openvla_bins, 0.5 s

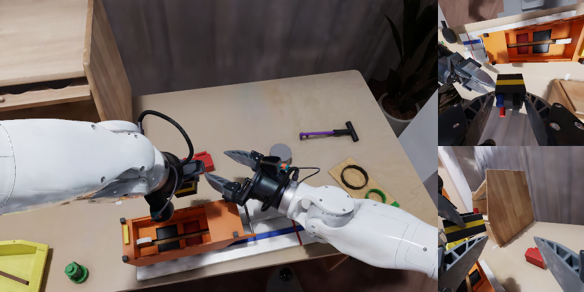R 4 47 746, -87 -36 33, 49 -52 70, 85. L -79 64 669, 23 18 96, -96 22 19, 47. Camera 817, 0 -55 -84

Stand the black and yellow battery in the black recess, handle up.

128 128 158 99 197 137 255 112 167 135 139 96 130 4
